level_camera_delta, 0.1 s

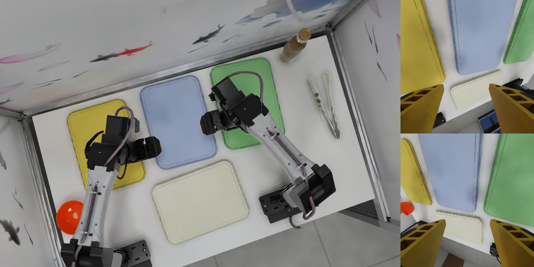R 57 1057 109, -32 94 -10, 91 34 25, 74. L -174 1064 25, 34 94 5, 91 -34 24, 75. Camera 1212, 0 100 7, 100 0 0

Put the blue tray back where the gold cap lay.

done
